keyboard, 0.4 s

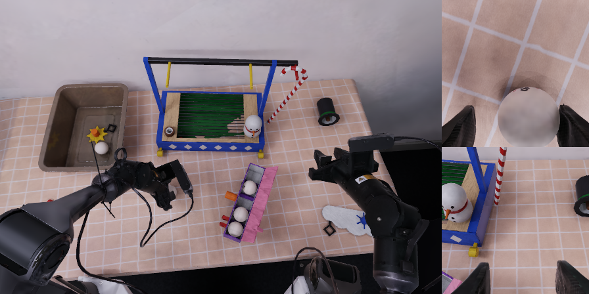R 256 593 267, -13 63 76, 99 2 15, 39. L -142 824 253, 21 97 12, 45 1 -89, 53. Camera 856, 2 90 43, 100 -2 0

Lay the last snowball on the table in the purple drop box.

L> x15
